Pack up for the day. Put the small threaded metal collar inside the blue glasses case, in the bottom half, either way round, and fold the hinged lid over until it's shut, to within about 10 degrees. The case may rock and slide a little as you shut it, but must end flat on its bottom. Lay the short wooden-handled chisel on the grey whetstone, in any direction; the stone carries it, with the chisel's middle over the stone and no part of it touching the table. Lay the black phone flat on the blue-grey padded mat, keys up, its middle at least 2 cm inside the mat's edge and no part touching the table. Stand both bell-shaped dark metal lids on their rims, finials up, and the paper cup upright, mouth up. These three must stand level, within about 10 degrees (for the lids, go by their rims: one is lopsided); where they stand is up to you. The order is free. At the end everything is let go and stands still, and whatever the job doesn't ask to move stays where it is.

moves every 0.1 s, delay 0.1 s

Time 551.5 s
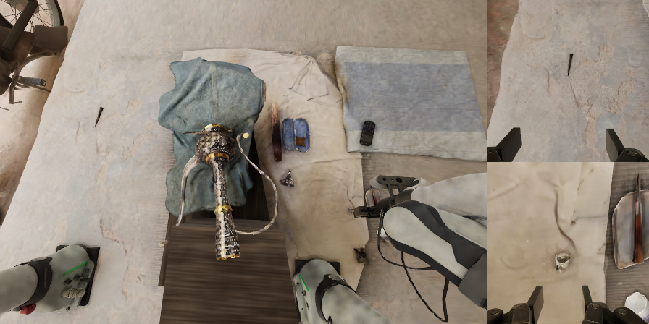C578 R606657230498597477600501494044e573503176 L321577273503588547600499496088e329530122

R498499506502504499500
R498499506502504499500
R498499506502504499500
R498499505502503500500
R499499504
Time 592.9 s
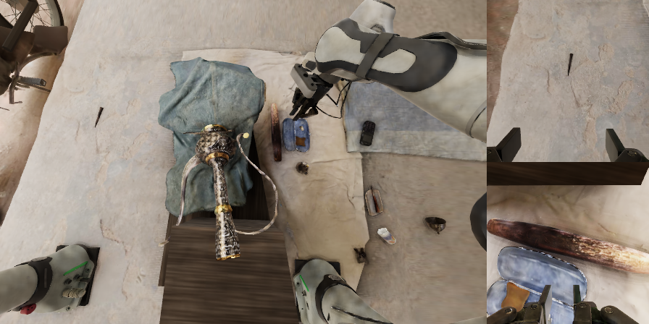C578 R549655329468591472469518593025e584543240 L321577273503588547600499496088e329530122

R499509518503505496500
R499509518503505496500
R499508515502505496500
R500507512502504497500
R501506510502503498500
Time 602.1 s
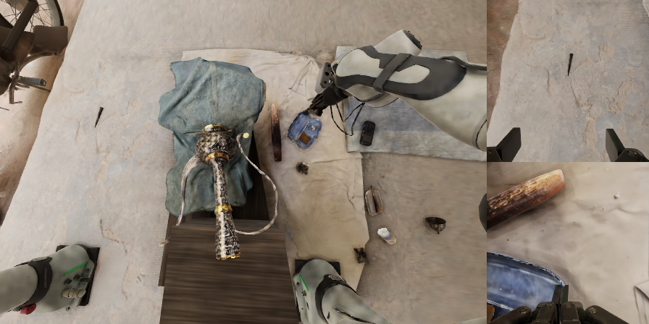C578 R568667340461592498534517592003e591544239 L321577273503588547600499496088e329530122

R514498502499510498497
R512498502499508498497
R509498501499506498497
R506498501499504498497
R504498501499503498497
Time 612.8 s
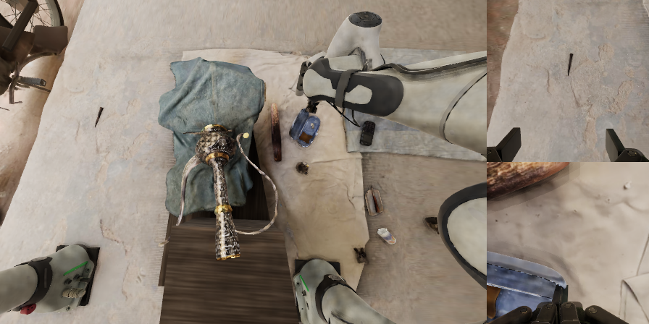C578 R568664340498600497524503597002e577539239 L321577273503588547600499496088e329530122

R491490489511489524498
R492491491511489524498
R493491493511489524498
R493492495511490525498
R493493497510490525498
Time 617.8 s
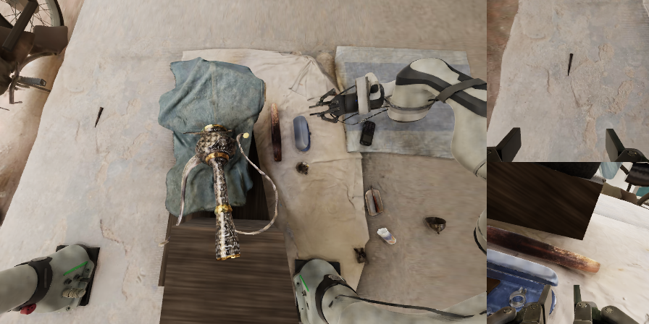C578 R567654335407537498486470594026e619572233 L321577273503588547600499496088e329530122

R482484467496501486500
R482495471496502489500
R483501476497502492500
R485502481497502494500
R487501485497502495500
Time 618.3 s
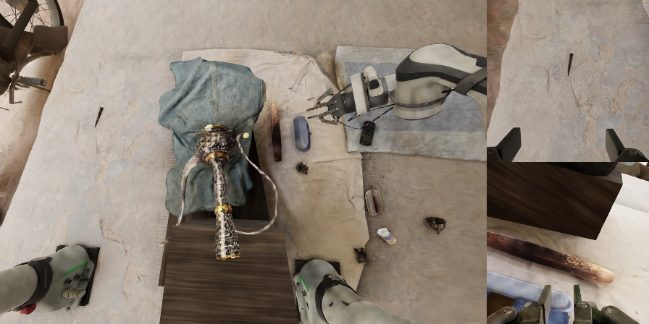C578 R562649328415552496480474594026e617552228 L321577273503588547600499496088e329530122

R489498487498503495500
R489497489498503495500
R489496489498502495500
R491495490498502496500
R493496492498502497500
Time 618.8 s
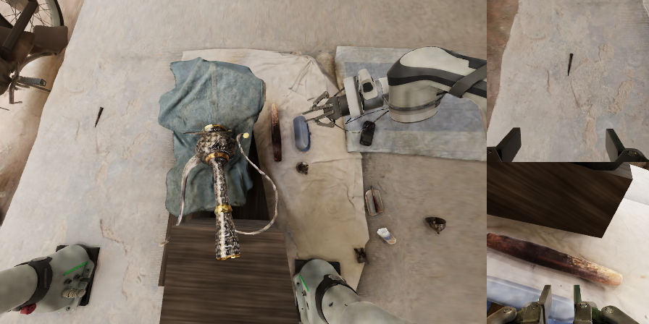C578 R559650325418557497479475594026e615548227 L321577273503588547600499496088e329530122

R495497493498502498500
R496497494498502499500
R496498495498502499500
R497497496498502499500
R497497496
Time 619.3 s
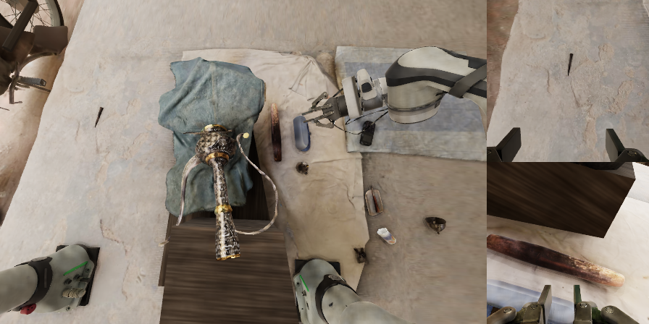C578 R558649324419558497479476595026e615546226 L321577273503588547600499496088e329530122

R499498496
R500499497
R501501498
R501502499
R501502500
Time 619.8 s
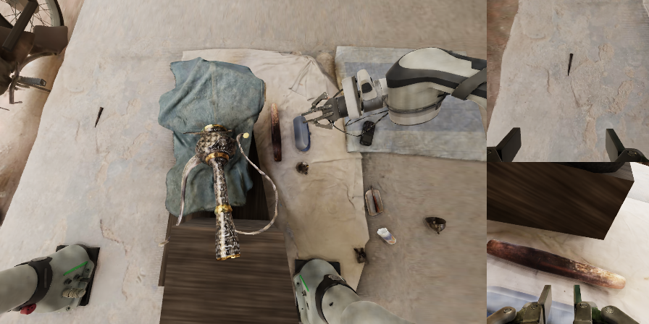C578 R557648323419558497481477595026e615545225 L321577273503588547600499496088e329530122

R501502501
hold
hold
hold
hold
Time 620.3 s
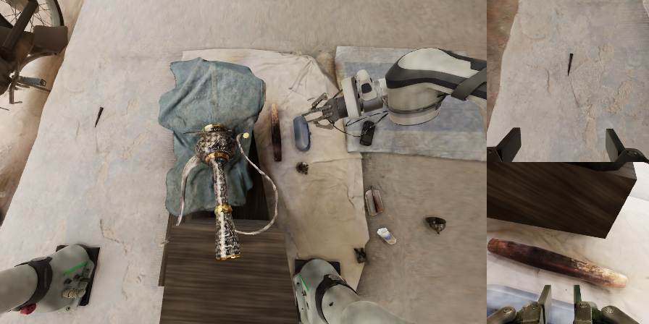C578 R557649323419559497480477595026e615545225 L321577273503588547600499496088e329530122

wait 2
R505510502
R509517502
R510520502
R510522503
R510521505
R509520506
R508518506
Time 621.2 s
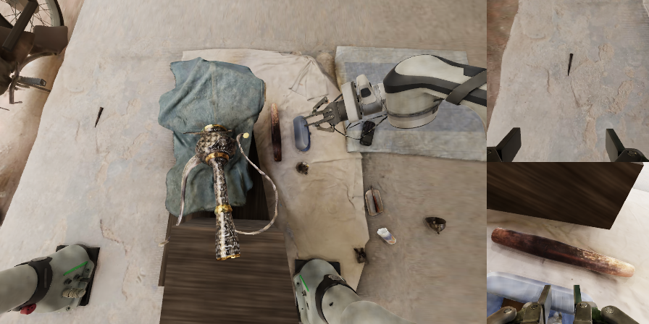C578 R561654322420560497480479596026e616547225 L321577273503588547600499496088e329530122

R507516506
R506515505502499502500
R506515505502498502500
R506515504502498502500
R505513504503498502500
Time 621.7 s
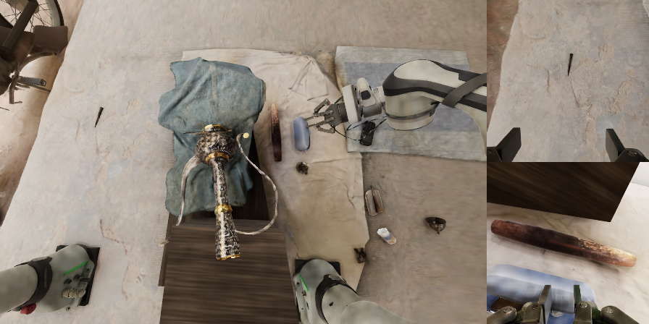C578 R563657322420560497481480596026e618549226 L321577273503588547600499496088e329530122

R503511504503498502500
R501508504502498502500
R500507504502498502500
R500506504502498502500
R500506503502498502500
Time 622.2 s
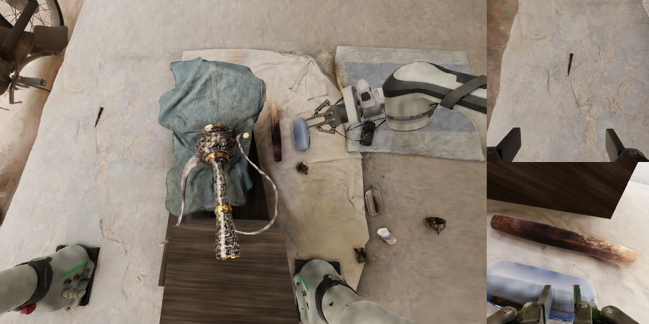C578 R564659323420559498482479596026e618551226 L321577273503588547600499496088e329530122

R500506503502498501500
R499504502
R498501500
R499499500
R500497499
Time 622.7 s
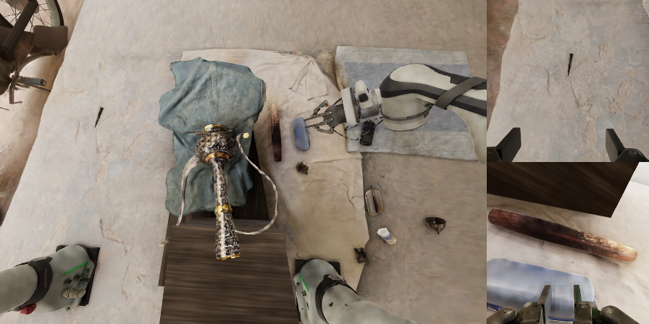C578 R564661324419559497480477595026e618553227 L321577273503588547600499496088e329530122

R501497499
R501497499
R501498498
R501498498
R501498498
R501498498
R501498498
R501474498
R501450498
R508453485495502495500
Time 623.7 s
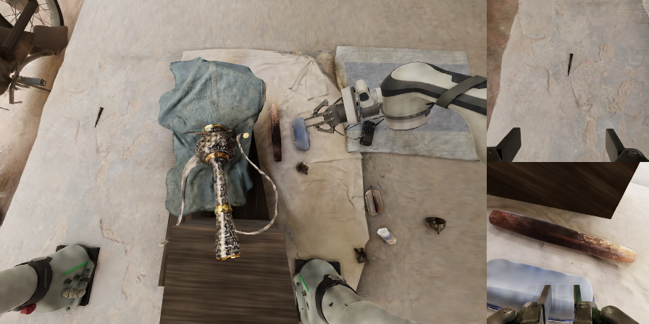C578 R564659324419559497479477595026e618552227 L321577273503588547600499496088e329530122

R515464472490504490500
R514482468489505489500
R516495459487506487500
R518503454486507485500
R516505459487507486500
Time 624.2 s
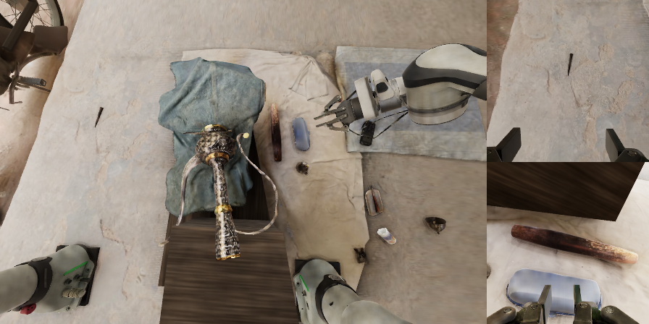C578 R570648317425566493480487597026e614539221 L321577273503588547600499496088e329530122

R520505457487507483500
R523505456487507481500
R520505462489507483500
R522505460489507481500
R524506458489508480500
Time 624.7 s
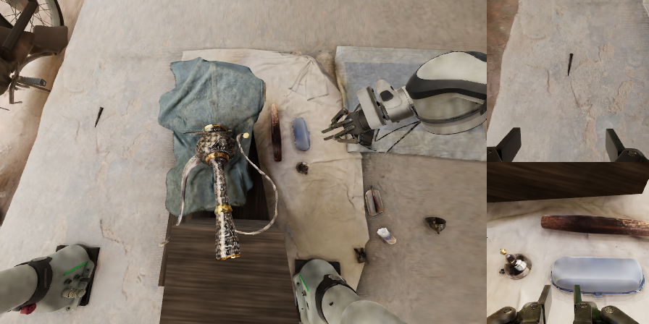C578 R576648304435575487485504599026e608529216 L321577273503588547600499496088e329530122

R521506463491507482500
R522506461491507481500
R523506459490508479500
R520505464491507481500
R521505462491507480500
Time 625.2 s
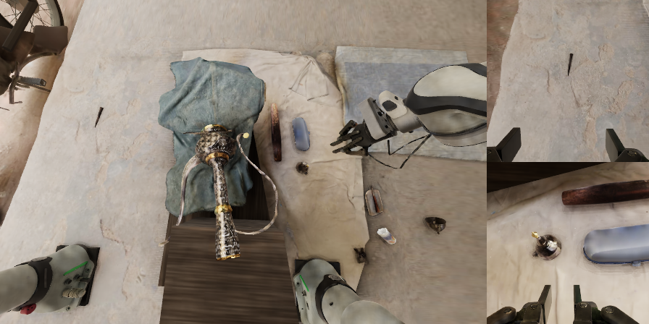C578 R584649291448583481495519598026e601521210 L321577273503588547600499496088e329530122

R523505460491508479500
R520505466493507481500
R522504464493507480500
R523504461493507478500
R520503466494507481500
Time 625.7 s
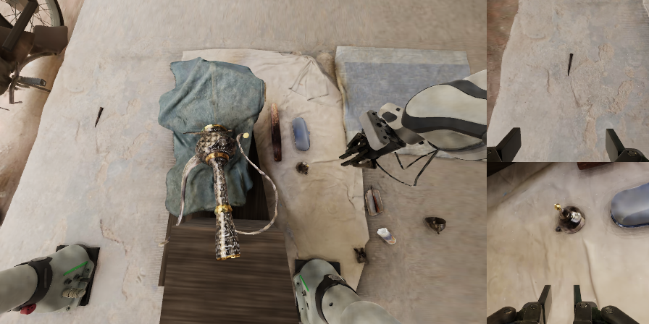C578 R592650279463589475507530595026e594515206 L321577273503588547600499496088e329530122

R521503464494507480500
R523503461494508479500
R521503467495507481500
R521503464496507480500
R523503462496507478500
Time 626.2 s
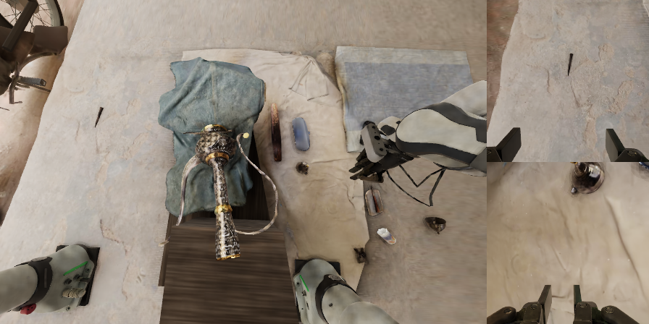C578 R600651266479592468522536591026e588510201 L321577273503588547600499496088e329530122

R519502467497506481500
R520502465497506480500
R522501463497507478500
R520501469498506481500
R520501466498506480500
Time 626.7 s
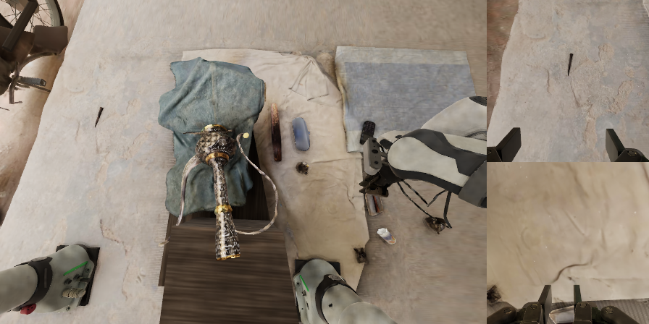C578 R608652253496593462537536586026e582508197 L321577273503588547600499496088e329530122

R522501464498506479500
R519501469499505481500
R519502467499506480500
R520502465500506479500
R518501470500505482500
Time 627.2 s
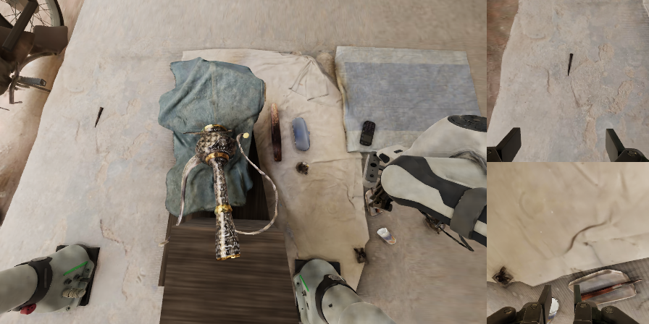C578 R615652241512589456551532580026e578506193 L321577273503588547600499496088e329530122

R518501467501505481500
R521501465501505479500
R518501470502504482500
R518502468502504482500
R518501470502504482500
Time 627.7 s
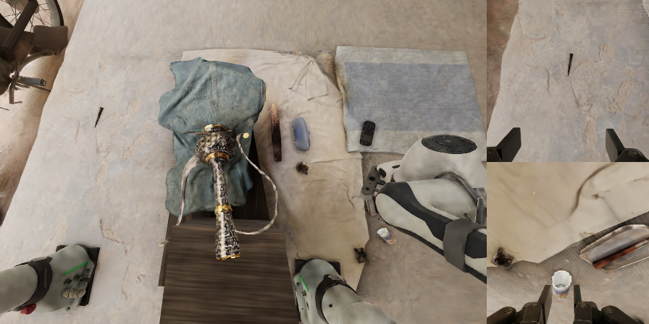C578 R623652228528583451563522574026e576505190 L321577273503588547600499496088e329530122

R519501471502504483500
R513501479503502488500
R511501481503501489500
R510500484503501490500
R509500485503501490500
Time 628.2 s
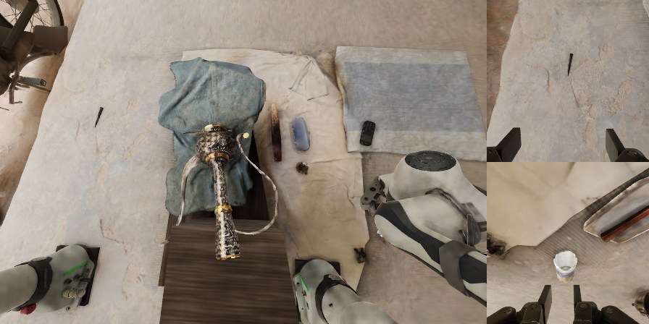C578 R628652219539577449570512571026e575504189 L321577273503588547600499496088e329530122

R508501486502501491500
R507500487502500492500
R506500488502500493500
R506500489502500494500
R506500489502500494500
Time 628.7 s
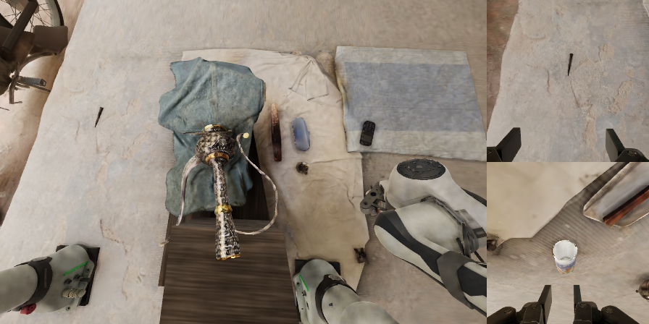C578 R631653215544573448572505569026e575504189 L321577273503588547600499496088e329530122

R506500490502500494500
R504500492502499495500
R502500494502499496500
R501500496502499497500
R500500497502498498500
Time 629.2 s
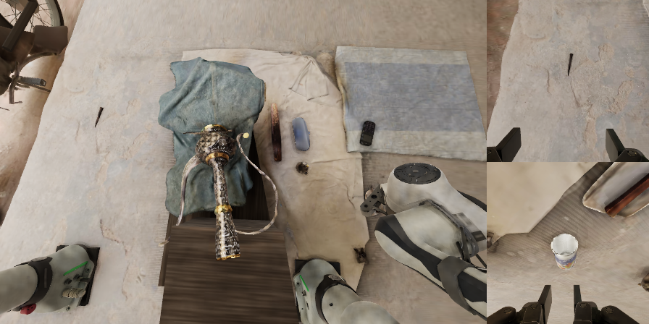C578 R633653213546572448573503568026e575504189 L321577273503588547600499496088e329530122

R501500498502498498500
R501500498502498498500
hold
hold
hold
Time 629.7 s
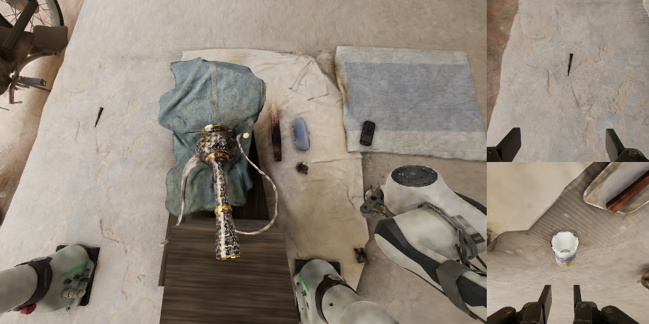C578 R633652212548571449572501569026e575504188 L321577273503588547600499496088e329530122

hold
hold
hold
hold
hold
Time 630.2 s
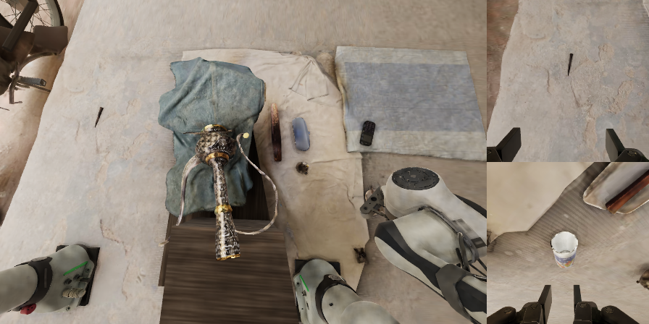C578 R633652212549572450572500570026e574504187 L321577273503588547600499496088e329530122

R501514499499501500528
R503525497499501500528
R502534496499502501526
R499533496499503503513
R498533498499503503500
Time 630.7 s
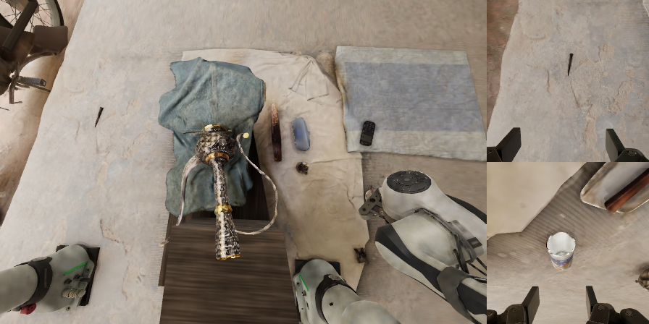C578 R634655211551571451571498570053e577505189 L321577273503588547600499496088e329530122

R501529501499503503500
R503527504499502502500
R504525504499502502500
R504523504499502502500
R503522503499502502500
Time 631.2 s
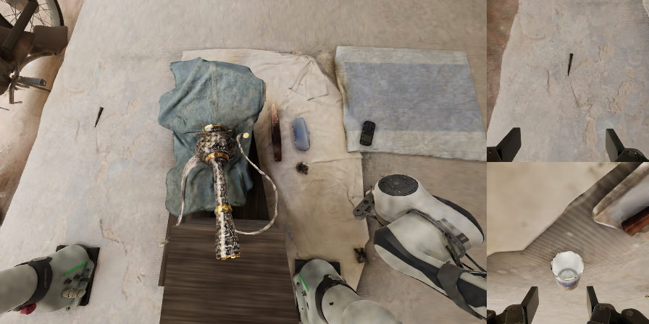C578 R634662209550571450572498570054e585507194 L321577273503588547600499496088e329530122

R503520503499502502500
R503520502499502502500
R503519502
R503516502
R502514503
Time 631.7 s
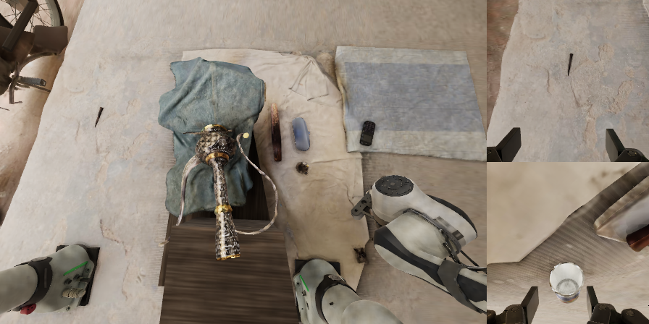C578 R634666209549571450572499569054e589509196 L321577273503588547600499496088e329530122

R502511503
R502510504
R502509503
R502509503
R502509502
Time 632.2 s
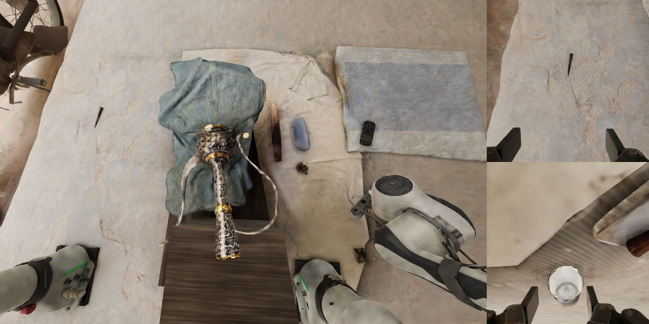C578 R635667209549572450572499569054e591510197 L321577273503588547600499496088e329530122

R501508501
R501505500
hold
R501497500
R501495500
